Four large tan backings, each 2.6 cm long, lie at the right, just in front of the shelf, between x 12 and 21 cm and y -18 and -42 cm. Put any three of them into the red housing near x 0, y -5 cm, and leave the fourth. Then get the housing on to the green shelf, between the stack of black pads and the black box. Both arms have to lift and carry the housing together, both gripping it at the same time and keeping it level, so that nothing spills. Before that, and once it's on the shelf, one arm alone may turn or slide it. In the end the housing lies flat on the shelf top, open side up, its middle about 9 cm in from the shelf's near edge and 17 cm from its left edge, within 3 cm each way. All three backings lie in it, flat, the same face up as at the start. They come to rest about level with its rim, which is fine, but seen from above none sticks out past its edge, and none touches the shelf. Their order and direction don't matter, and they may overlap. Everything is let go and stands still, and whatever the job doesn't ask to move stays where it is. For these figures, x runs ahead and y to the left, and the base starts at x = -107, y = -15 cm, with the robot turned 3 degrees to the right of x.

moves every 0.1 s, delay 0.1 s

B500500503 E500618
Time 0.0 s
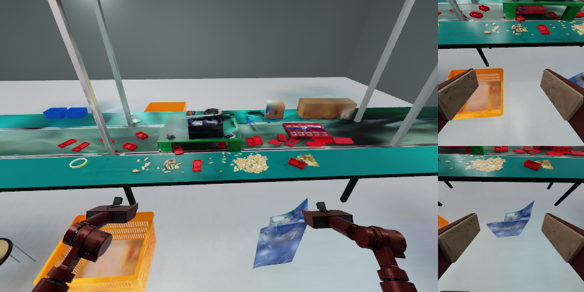C533 R601671384500562578600497503074e607642257 L404665387502559581600499499074e395641259 E500540

R501504498 E500618
R501504498 E500571
R500503498 E500518
R500502499
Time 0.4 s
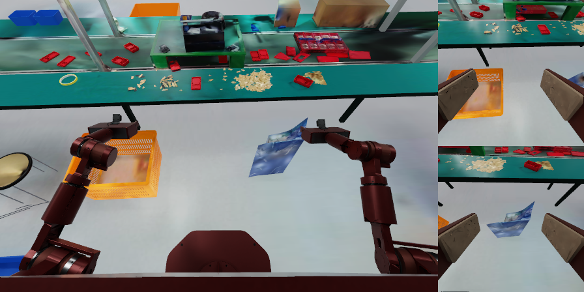C557 R601663382500562578600497503074e607635255 L404658385502559581600499499074e395634257 E500557

hold
B505501500
B510502500
B514503500
B517504500
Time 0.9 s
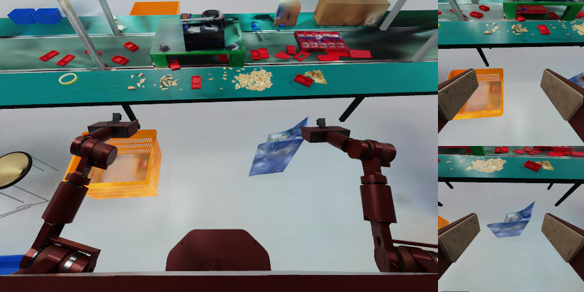C557 R601663382500563578600497503074e607635255 L404658385502559581600499499074e395634257 E500557

B518504501
B518504501
B519504501
B519505501
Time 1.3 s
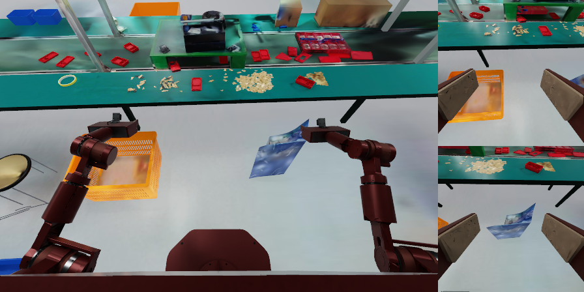C557 R601663382500563578600497503074e607635255 L404658385502559581600499499074e395634257 E500557

B519505500
B519505500
B518505500
B518504501
